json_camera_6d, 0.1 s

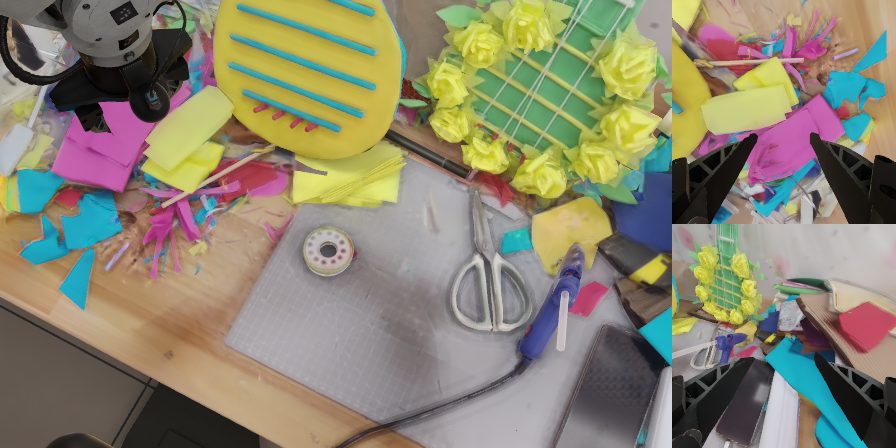R 361 143 638, 16 -52 84, 98 17 -8, 82. L -221 -124 834, -10 31 94, -83 51 -25, 71. Camera 811, 0 -35 -94
{"right": {"position": [0.361, 0.143, 0.638], "rotation": [0.099, -0.836, -0.539, 0.982, 0.170, -0.083], "gripper": 0.082}, "left": {"position": [-0.221, -0.124, 0.834], "rotation": [0.556, 0.804, -0.211, -0.826, 0.505, -0.251], "gripper": 0.071}}

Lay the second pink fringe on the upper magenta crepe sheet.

{"right": {"position": [0.361, 0.143, 0.638], "rotation": [0.099, -0.836, -0.539, 0.982, 0.170, -0.083], "gripper": 0.082}, "left": {"position": [-0.204, -0.070, 0.815], "rotation": [0.316, 0.906, -0.283, -0.947, 0.283, -0.151], "gripper": 0.071}}
